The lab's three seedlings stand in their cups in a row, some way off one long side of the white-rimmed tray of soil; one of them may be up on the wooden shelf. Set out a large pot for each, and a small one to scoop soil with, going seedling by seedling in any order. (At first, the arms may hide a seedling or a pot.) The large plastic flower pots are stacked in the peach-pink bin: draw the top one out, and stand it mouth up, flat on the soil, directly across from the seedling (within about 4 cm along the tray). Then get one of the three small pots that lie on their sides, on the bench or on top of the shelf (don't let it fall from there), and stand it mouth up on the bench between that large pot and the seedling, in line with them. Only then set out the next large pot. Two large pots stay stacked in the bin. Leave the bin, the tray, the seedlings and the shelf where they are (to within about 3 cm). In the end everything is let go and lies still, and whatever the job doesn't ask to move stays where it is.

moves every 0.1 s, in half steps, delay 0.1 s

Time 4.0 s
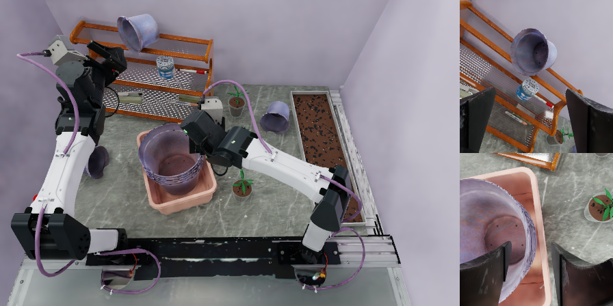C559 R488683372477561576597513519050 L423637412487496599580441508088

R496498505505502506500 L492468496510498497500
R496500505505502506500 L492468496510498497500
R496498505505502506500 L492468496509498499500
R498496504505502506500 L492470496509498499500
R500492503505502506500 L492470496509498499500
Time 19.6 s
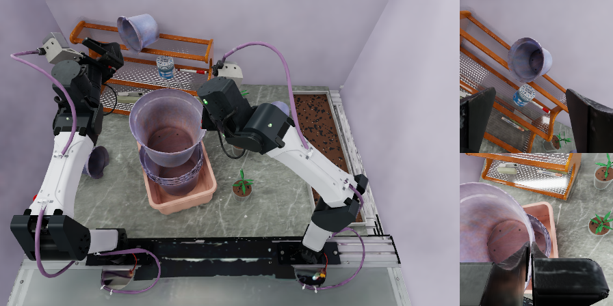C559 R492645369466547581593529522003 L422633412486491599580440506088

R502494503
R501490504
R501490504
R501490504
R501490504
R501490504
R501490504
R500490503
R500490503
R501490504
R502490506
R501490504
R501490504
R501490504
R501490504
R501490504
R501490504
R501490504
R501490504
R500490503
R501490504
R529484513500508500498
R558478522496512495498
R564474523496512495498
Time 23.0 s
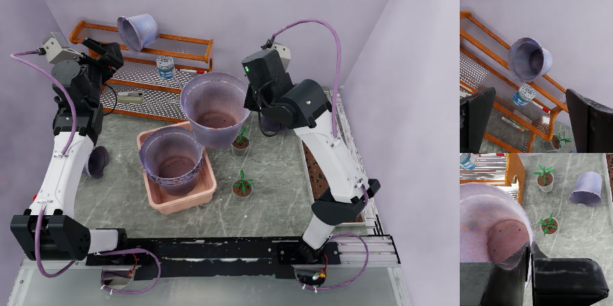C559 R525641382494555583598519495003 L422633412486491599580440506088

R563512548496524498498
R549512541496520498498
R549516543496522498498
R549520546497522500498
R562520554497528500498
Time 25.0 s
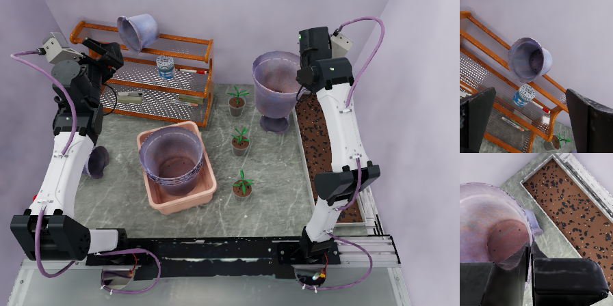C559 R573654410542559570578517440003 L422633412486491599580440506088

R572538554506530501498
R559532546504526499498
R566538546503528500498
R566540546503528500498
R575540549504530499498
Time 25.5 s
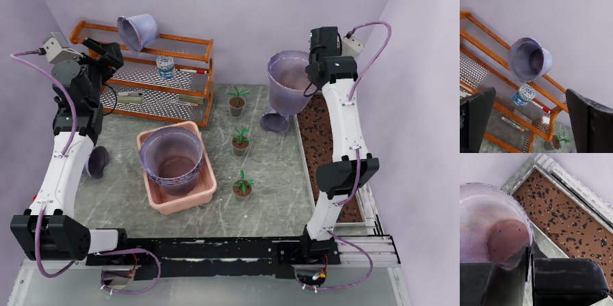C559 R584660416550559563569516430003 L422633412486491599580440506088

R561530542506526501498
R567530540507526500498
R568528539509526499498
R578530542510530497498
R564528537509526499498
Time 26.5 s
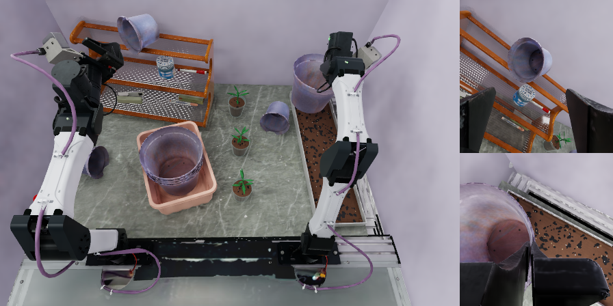C559 R608674426564559549550517415003 L422633412486491599580440506088

R542544524505518496498
R538542522506516498498
R533542521505514496498
R530536518503514498498
R526536516503512498498
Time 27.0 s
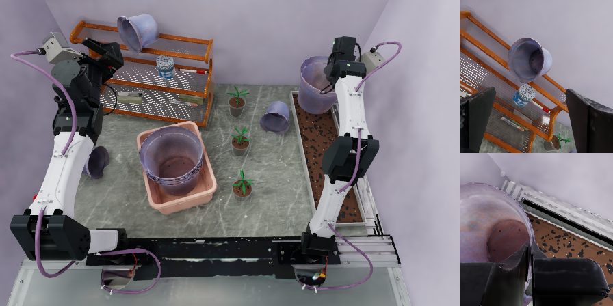C559 R613679428567558546545517413003 L422633412486491599580440506088

R518536514503510498498
R513536511503510498498
R511532509503508498498
R510524507506508498498
R510516507506508498498
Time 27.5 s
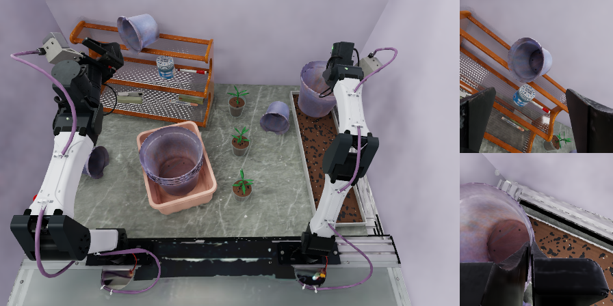C559 R614686429567559544544516412003 L422633412486491599580440506088

R511506505506508498498
R511494505508508497498
R511492505508508497498
R510494503508508497498
R511494502506508498498
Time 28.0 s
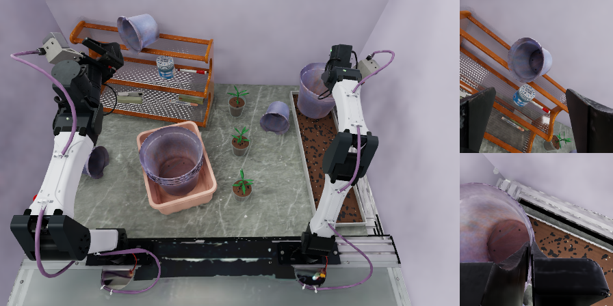C559 R614687429567559545544516412003 L422633412486491599580440506088

R510496500506508498498
R510494500506508498498
R510494500506508498498
R510494500506508498498
R510494500506508498498
R510494500505508496498
R509496499505508496498
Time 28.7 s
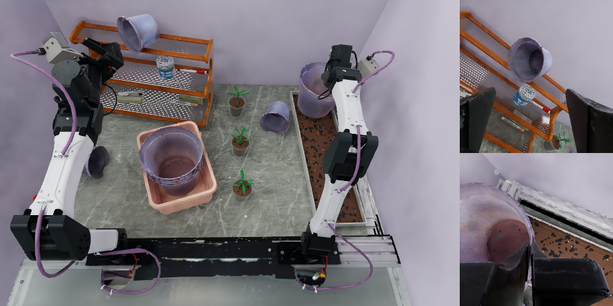C559 R615687430568559545543517412003 L422633412486491599580440506088

R509496499503506498498
R506498498
R504496499
R504496499
R504496499
R504496499
R504496499
R504496499
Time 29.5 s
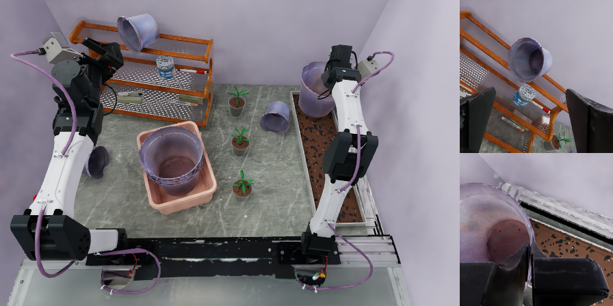C559 R615687430569558544542518411003 L422633412486491599580440506088

R503496500
hold
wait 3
R500506500
R500516500
R500528500
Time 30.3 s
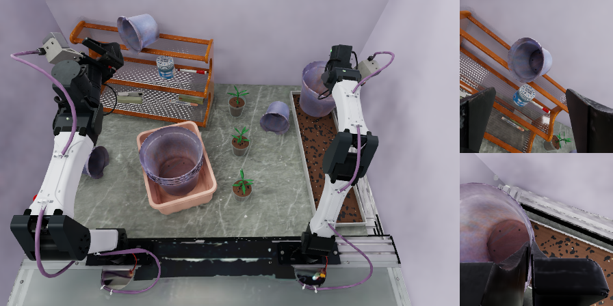C559 R616687430570557544541518411003 L422633412486491599580440506088

R500536500
R500530500
R501520502
R501510502506500498498
R500504500
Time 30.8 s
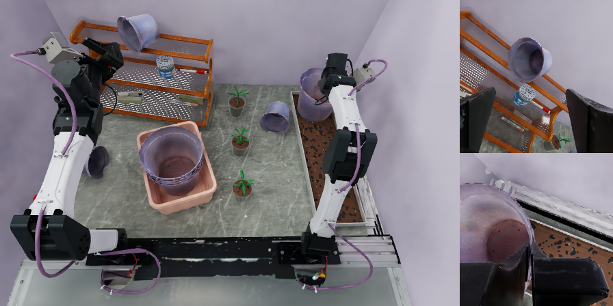C559 R616696430570557543541517410003 L422633412486491599580440506088

hold
R498500497
R496500495500498500532
R496500495498498501532
R495500494498498501526
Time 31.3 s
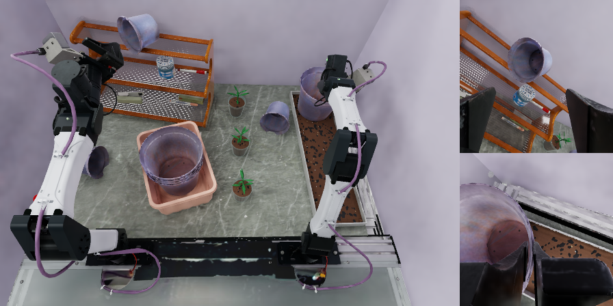C559 R616696430570556544540519411032 L422633412486491599580440506088

R497500492
R497500492
R496502491
R496502491
R487468485496498501500
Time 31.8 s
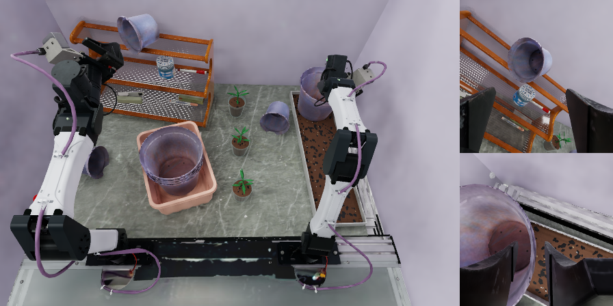C559 R616696431570556544540520411034 L422633412486491599580440506088

R480434480
R465396476496490498500
R457370475497484492500
R443398477491470484509
R434434481486458478509
R437474489484452472516
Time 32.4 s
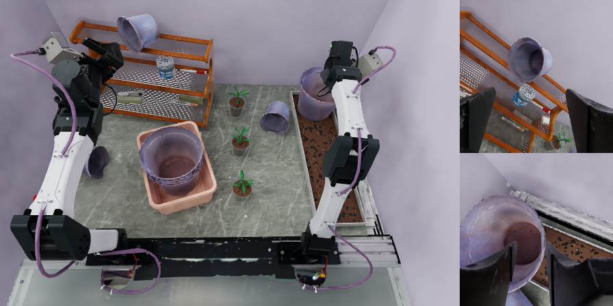C559 R611676429569550552548522415042 L422633412486491599580440506088

R442500498485448469510
R444512511488444467516
R441508521492442466509
R438502523500440466515
R436496524502440466510
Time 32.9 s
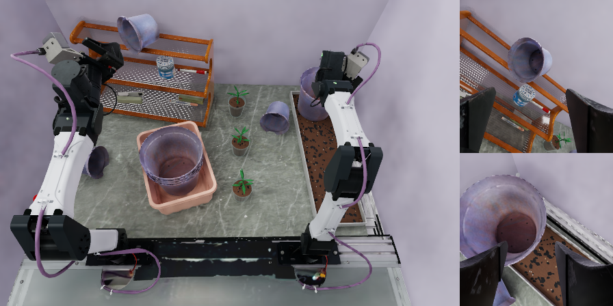C559 R603679426563543565570504429063 L422633412486491599580440506088

R435494523507438465507
R434492521508438464500
R433498520509438461500
R430498519509440461500
R429498518510440460500
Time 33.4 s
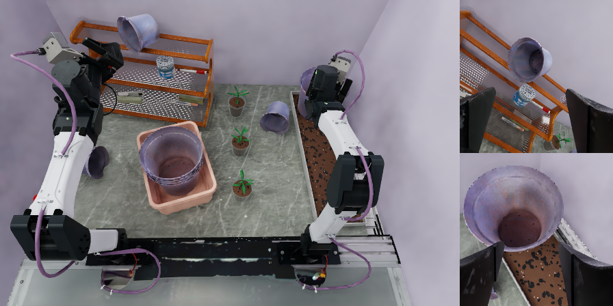C559 R596682426549531582587490452070 L422633412486491599580440506088

R426498514512440459500
R425500510514440458500
R426498507514440458500
R422498505515440457500
R422498502517442455500
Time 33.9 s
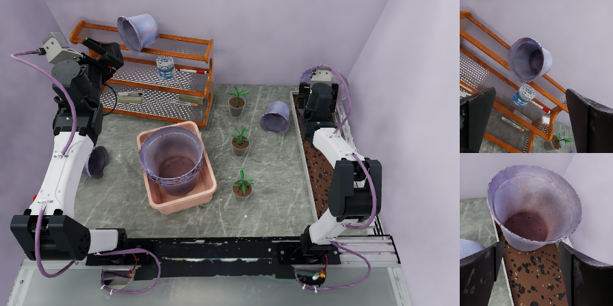C559 R588687425530520593593472476070 L422633412486491599580440506088

R420500499517442455500
R419500497519442454500
R416502494519442454500
R416502490520442453500
R413504487521442455500
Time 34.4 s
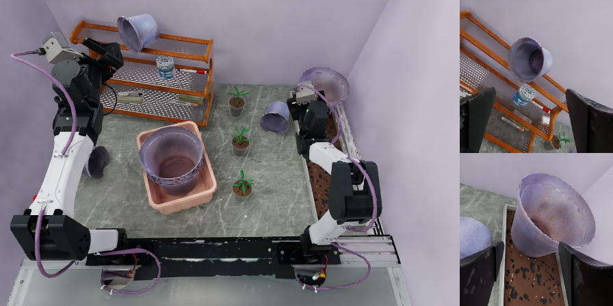C559 R579692422508510599588452498070 L422633412486491599580440506088

R414506484523442453500
R414510484523444453500
R413516482522444452500
R413528482521446450500
R411542480518446450500
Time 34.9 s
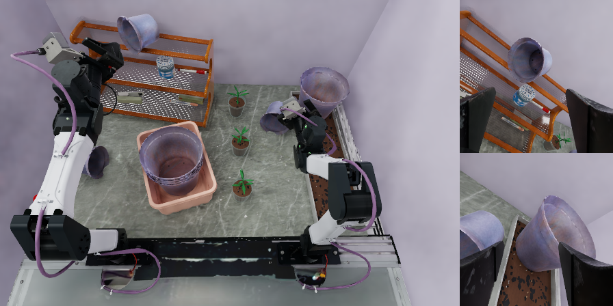C559 R570693419485499599573432511070 L422633412486491599580440506088

R414552481518446450500
R416552480518446450500
R417552479521448450500
R422550478520450453500
R433542480517458463500
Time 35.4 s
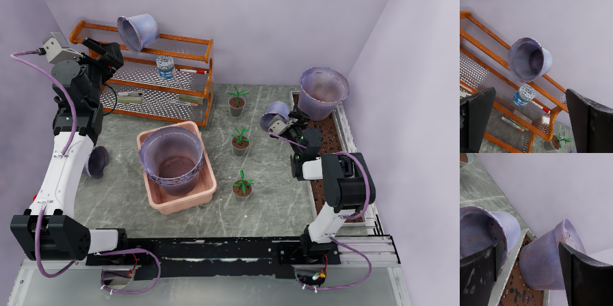C559 R561702416462498593549415518070 L422633412486491599580440506088

R439538480515462467500
R444534481513466471500
R447538482510468473500
R451542481507470475500
R457540482503474480500
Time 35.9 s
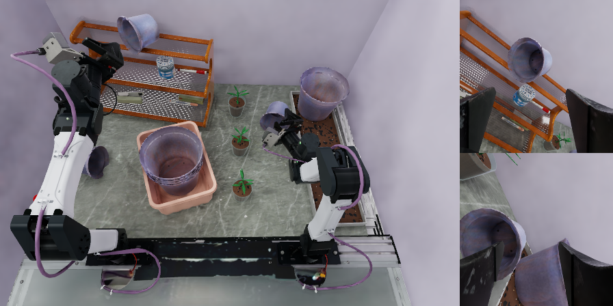C559 R556704415451497587534407516070 L422633412486491599580440506088

R460540482503476483500
R461540484503476483500
R460544482501476484500
R460546482500476483500
R465540483499480486500
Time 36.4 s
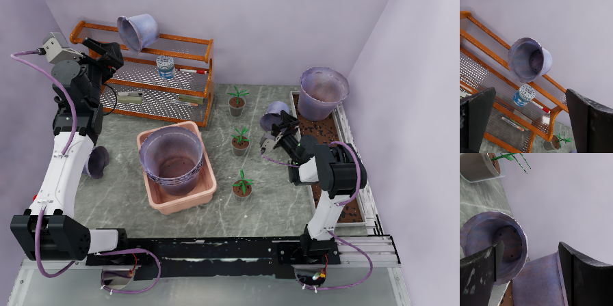C559 R553707414445497584526404514070 L422633412486491599580440506088

R468536484497482490500
R472534486497484492500
R472534486495484494500
R473536487494484495500
R473536487494486495500
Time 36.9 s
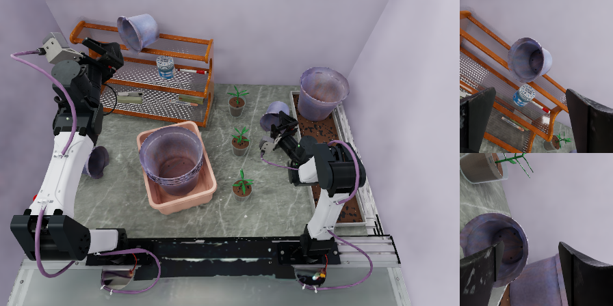C559 R552707413444497582523404512070 L422633412486491599580440506088

R475536489494486495500
R475536489494486495500
R475536489491486494500
R476534488491486494500
R476534488491486494500
R475534489492486496500
R476534488492486496500
R476534488492486496500
R476534488491486494500
R476534488491488494500
R476534488492488496500
R476534488492488496500
R476534488492488496500
R476534488492488496500
R477534489492488496500
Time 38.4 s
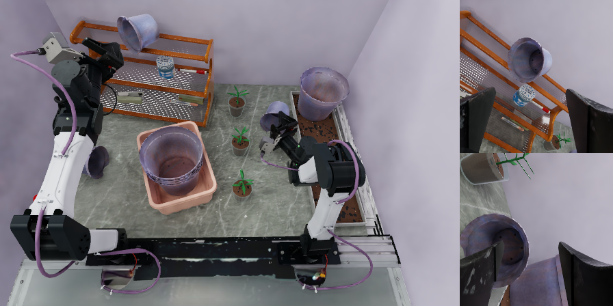C559 R552707413443497582523403512070 L422633412486491599580440506088

R477530489494488495500
R482522493495490496500
R488516494496492495500
R489514495496494498500
R489514495496494498500
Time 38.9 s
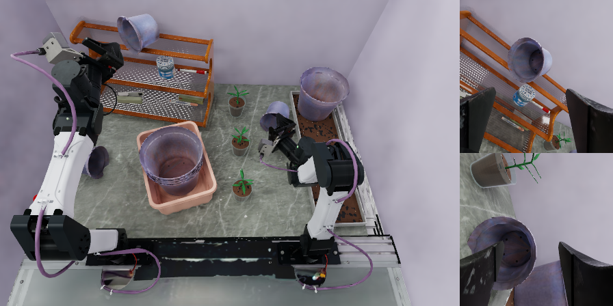C559 R550709412440499580521403514070 L422633412486491599580440506088

R490516497496494498500
R492514496496494498500
R491518519493488498500
R492522540492480499500
R500522562493482498500
R512518571496486498500
R515516558496492498500
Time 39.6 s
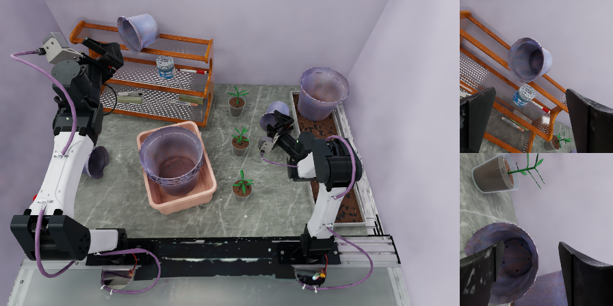C559 R550710419436499576520403516070 L422633412486491599580440506088

R511516546494492499500
R506514535494494499500
R506512532496494498500
R507512527
R508510524
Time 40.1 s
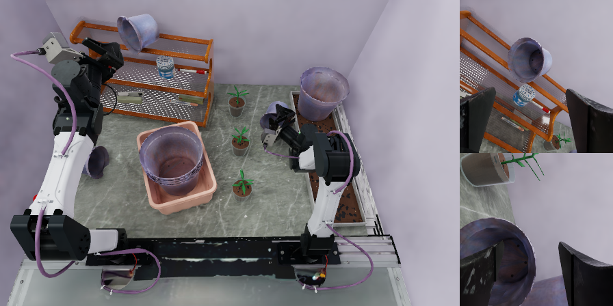C559 R551711426434499575520403517070 L422633412486491599580440506088

R507510517497498500460
R505508514497498500460
R503508510497498500460
R503506510499498498468
R503504510499498498474
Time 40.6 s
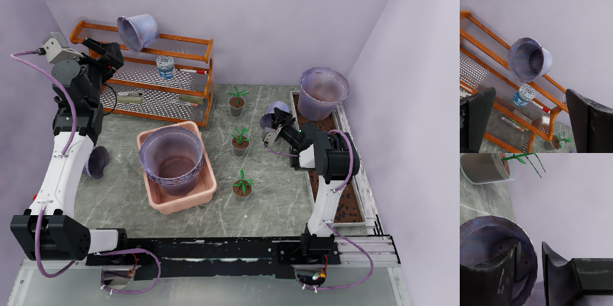C559 R552712427434500575520404517010 L422633412486491599580440506088

R503504510499498498490
R503506510497498500495
R503506510497498500495
R503506510497498500495
R502482506
R500460503500500500495
R500428503
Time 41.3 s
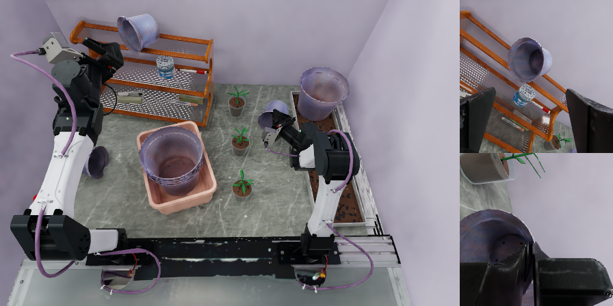C559 R552712427434500575520404518006 L422633412486491599580440506088

R501398502
R505408504
R506438505
R504476509
R504496509
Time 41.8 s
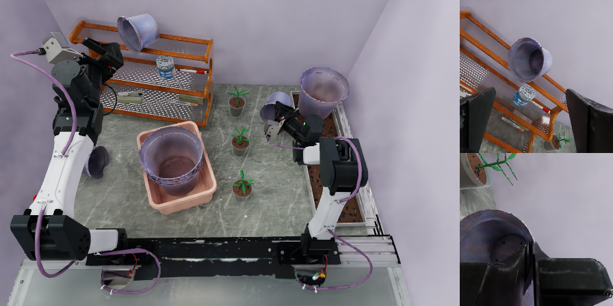C559 R552700426434499575520403516006 L422633412486491599580440506088

R504490509
R504486509
R504484509
R503482508
R502484506
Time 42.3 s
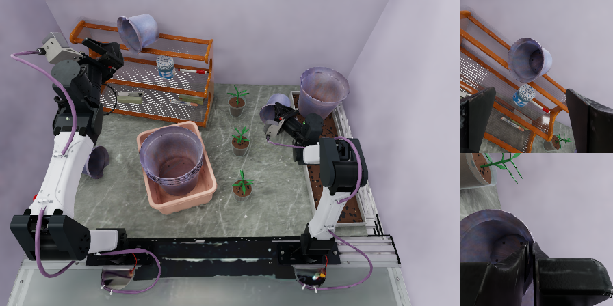C559 R552700427434501575520404518006 L422633412486491599580440506088

R500488503
R500490500
R500488500
R501488502
R501488502
R500488500
R500488500
R501488502
R501488502
R501486502
R500488500
R500488500
R500488500
R501488502
R501488502
R500488500
R504486509498506507495
R507484517491512514495
R512482526482520523495
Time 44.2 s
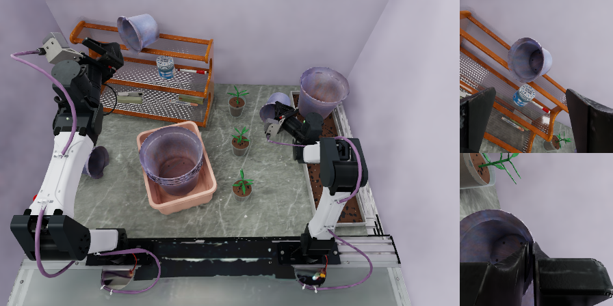C559 R552700428435501576521404519006 L422633412486491599580440506088

R519482533475528530495
R519484533473530534495
R516484533471532538495
R517488530471534538495
R520488530471534541495
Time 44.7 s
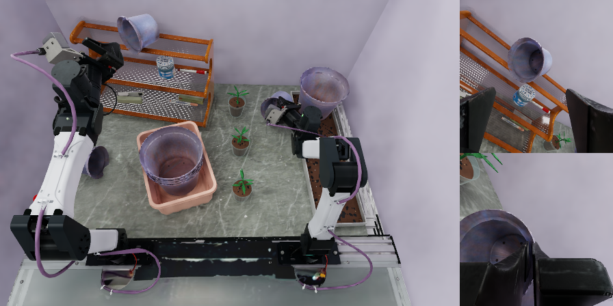C559 R556699434448503585541413528006 L422633412486491599580440506088

R520488527471536541495
R520488527473536542495
R519488526473536542495
R518488524473536542495
R518490521473536542495
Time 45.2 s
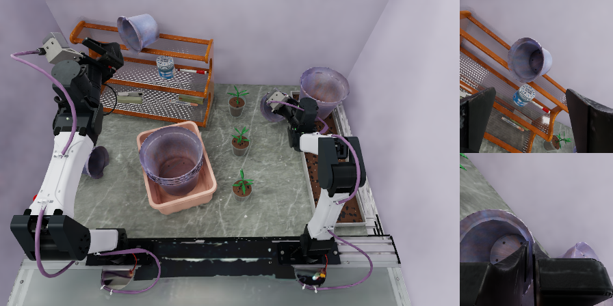C559 R559699439465509593565430531006 L422633412486491599580440506088

R518492521476538542495
R517496517476538542495
R516498518476538542495
R515502517476538542495
R515506517476538542495
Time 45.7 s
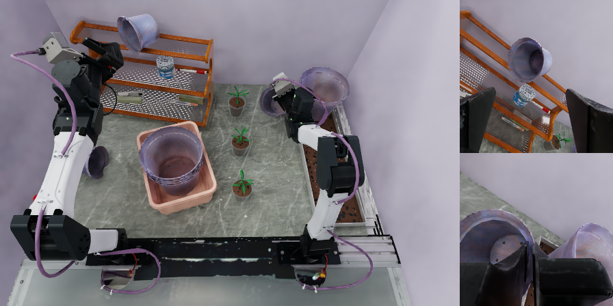C559 R562697443482516597584451523006 L422633412486491599580440506088

R515514514476538542495
R514524512473538542495
R514534512473540542495
R511542512471540541495
R510548510471540541495
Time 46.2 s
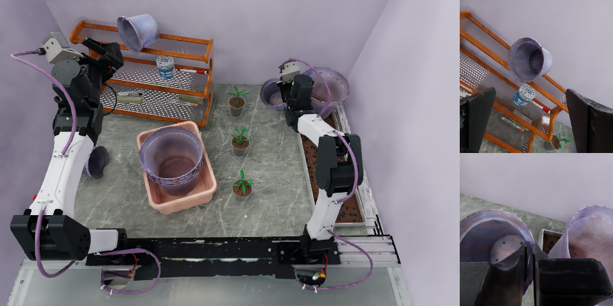C559 R565694446499525597596474508006 L422633412486491599580440506088

R509550506472540540495
R508548504472540540495
R507548502475540540495
R502552503475540540495
R500558500477542539495
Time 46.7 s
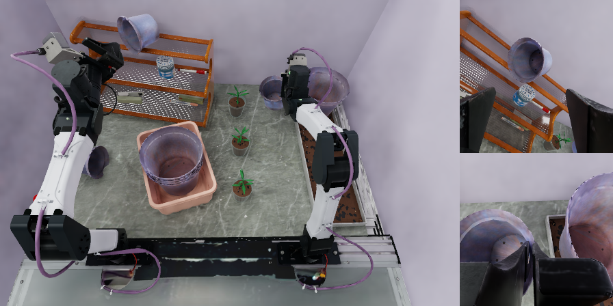C559 R567697448512538592599497488006 L422633412486491599580440506088

R492568496478536534495
R488572494482530526495
R485568493484522519495
R488554497489516513495
R491540501494512509495
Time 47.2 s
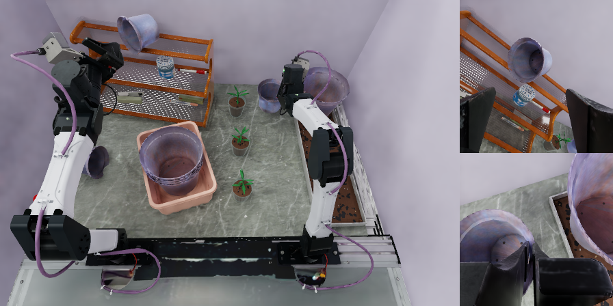C559 R566706447519550585595510472006 L422633412486491599580440506088

R495532504498508504495
R496532505500506503495
R496538505
R496544505
R496544505
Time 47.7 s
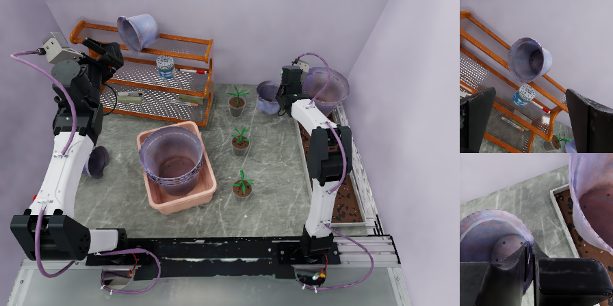C559 R566707447520550584595513470006 L422633412486491599580440506088

R497542502
R497542500
R499540498
R499540498
R498540497
